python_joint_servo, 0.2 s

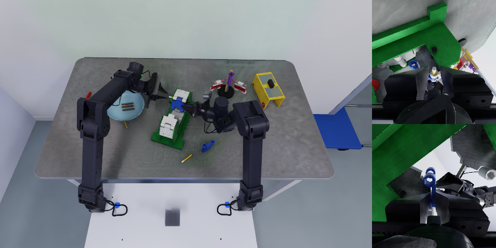R joints 13 128 57 63 -57 26, 432 -46 112, 32 95 -2, -77 27 58, 6. L joints -16 129 110 -43 48 93, 478 40 134, 10 -79 -60, 83 -26 49, 17. Camera -166 -34 928, 52 -2 -85, -1 -100 2
right.servo_j([0.221, 2.241, 1.000, 1.098, -1.001, 0.452])
right.gripper.move(0.006)
left.servo_j([-0.275, 2.249, 1.928, -0.743, 0.833, 1.626])
left.gripper.move(0.017)

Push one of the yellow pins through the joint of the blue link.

right.gripper.move(0.000)
left.servo_j([-0.268, 2.255, 1.911, -0.719, 0.882, 1.500])
left.gripper.move(0.000)
